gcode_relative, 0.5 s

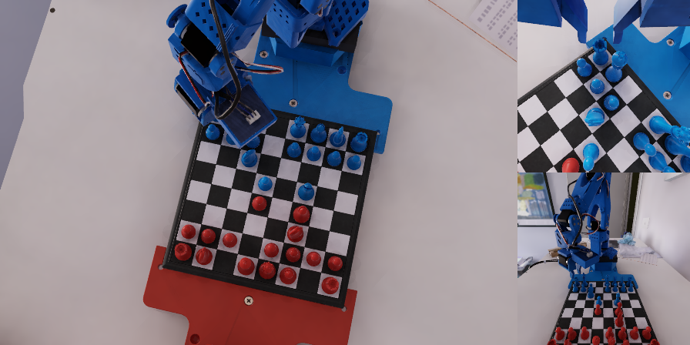R 115 -83 46, 0 0 -100, -74 67 0, 16. Camera 329 11 701, -23 -5 -97, -20 98 0

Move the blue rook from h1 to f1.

G91 G1 X2.9 Y-2.1 Z-13.9 A0.5 B0.6 C0.2 S15.2
